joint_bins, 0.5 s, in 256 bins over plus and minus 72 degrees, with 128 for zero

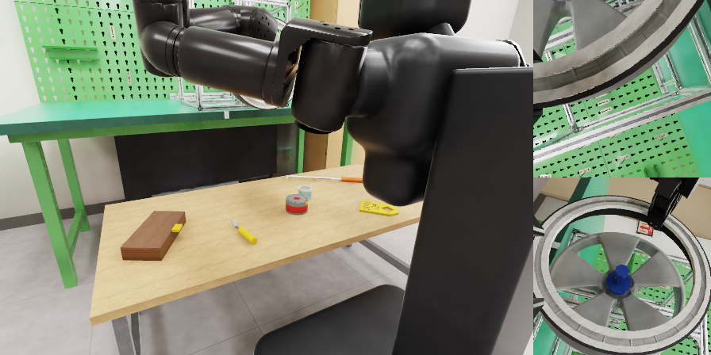R joints -63 -79 75 -137 -62 -6 -26, 479 -123 88, 81 57 14, 52 -81 25, 50. L joints -108 47 -86 -109 -84 -30 -60, 623 142 225, 100 -1 0, 1 93 37, 32. Camera -348 493 120, 85 -42 -33, -44 -90 0

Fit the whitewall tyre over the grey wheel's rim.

128 128 128 128 128 128 128 112 128 125 127 135 125 129 132 36
